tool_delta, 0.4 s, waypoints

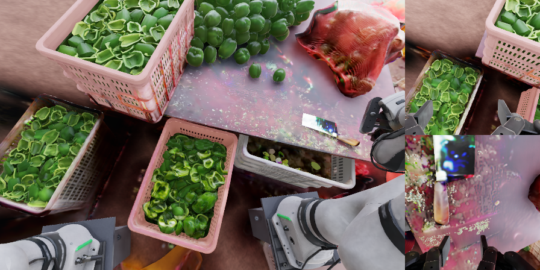R 717 583 277, 41 88 25, 30 -39 87, 47. L -477 303 206, -7 88 48, 99 1 13, 89. Camera 702, 6 93 37, 100 -6 0

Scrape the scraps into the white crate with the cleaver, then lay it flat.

R514491469505509500499
